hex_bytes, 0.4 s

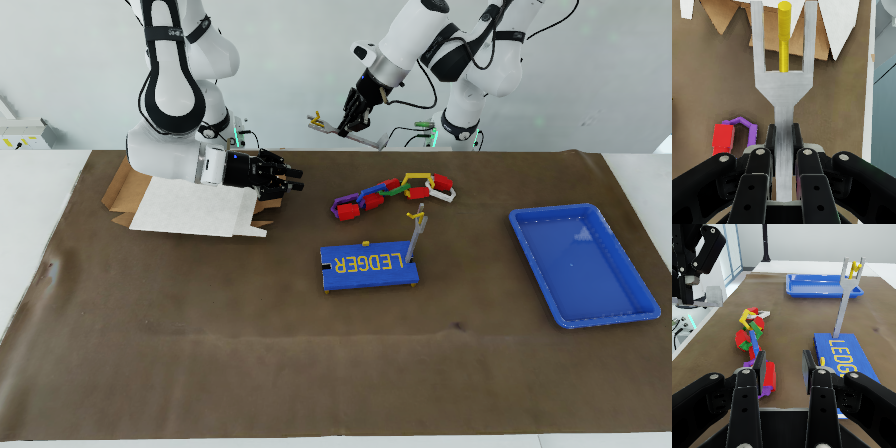R -71 675 598, 93 34 11, 12 -1 -99, 36. L 33 666 757, -48 87 -8, -13 2 99, 14. Camera 876, 2 82 58, 100 -2 0

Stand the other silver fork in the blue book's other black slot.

8008087F58008008009559246398017FBA507F4FF2
